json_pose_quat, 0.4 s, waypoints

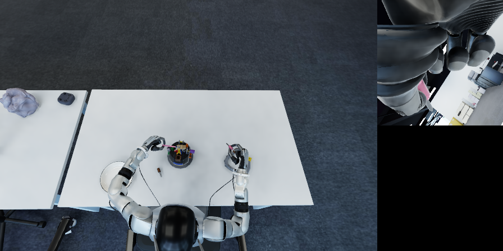R 352 -217 273, 50 84 19, 66 -52 54, 12, tips -41 80 126, -39 105 126, -32 75 77, -47 78 73, -57 81 60. L 383 120 150, -1 -84 -55, 98 -13 18, 8, tips 15 85 127, 12 106 127, 14 81 76, 29 84 75, 42 84 66. Camera -6 -28 1121, 48 2 -88, 8 -100 2
{"right": {"position": [0.352, -0.217, 0.273], "rotation": [0.173, -0.440, -0.460, -0.752], "gripper": 0.012, "thumb": [-0.041, 0.080, 0.126], "index": [-0.039, 0.105, 0.126], "middle": [-0.032, 0.075, 0.077], "ring": [-0.047, 0.078, 0.073], "little": [-0.057, 0.081, 0.060]}, "left": {"position": [0.383, 0.120, 0.150], "rotation": [0.368, 0.688, 0.548, -0.301], "gripper": 0.008, "thumb": [0.015, 0.085, 0.127], "index": [0.012, 0.106, 0.127], "middle": [0.014, 0.081, 0.076], "ring": [0.029, 0.084, 0.075], "little": [0.042, 0.084, 0.066]}}

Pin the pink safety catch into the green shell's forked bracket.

{"right": {"rotation": [0.173, -0.439, -0.460, -0.752], "gripper": 0.000, "thumb": [-0.041, 0.079, 0.126]}, "left": {"position": [0.381, 0.120, 0.141], "rotation": [0.367, 0.692, 0.548, -0.295], "gripper": 0.000, "thumb": [0.015, 0.084, 0.128], "index": [0.012, 0.107, 0.127]}}
